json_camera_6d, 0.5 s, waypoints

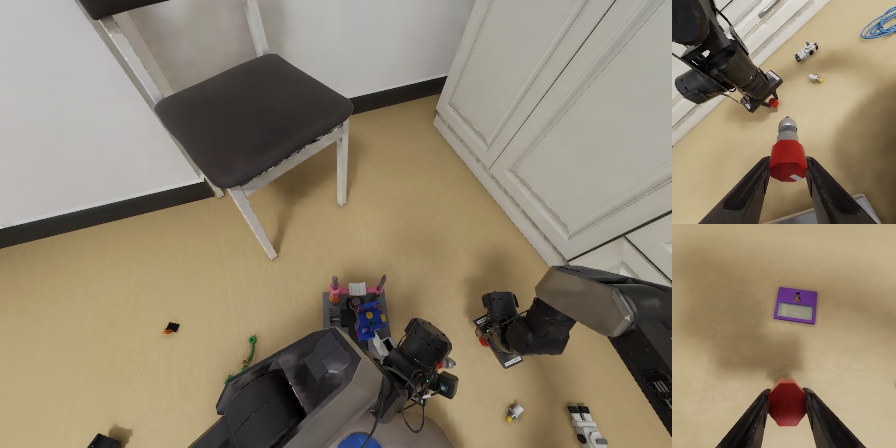R 423 323 701, 25 42 87, 38 79 -49, 30. L 207 298 550, 57 25 78, -26 96 -12, 30. Camera 823, 0 -51 -86
{"right": {"position": [0.423, 0.323, 0.701], "rotation": [0.890, -0.454, -0.036, 0.381, 0.786, -0.487], "gripper": 0.030}, "left": {"position": [0.207, 0.298, 0.550], "rotation": [0.780, 0.130, -0.612, -0.257, 0.958, -0.124], "gripper": 0.030}}

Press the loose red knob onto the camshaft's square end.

{"right": {"position": [0.418, 0.305, 0.685], "rotation": [0.894, -0.448, -0.013, 0.390, 0.793, -0.468], "gripper": 0.014}, "left": {"position": [0.200, 0.292, 0.530], "rotation": [0.769, 0.111, -0.630, -0.239, 0.964, -0.121], "gripper": 0.014}}
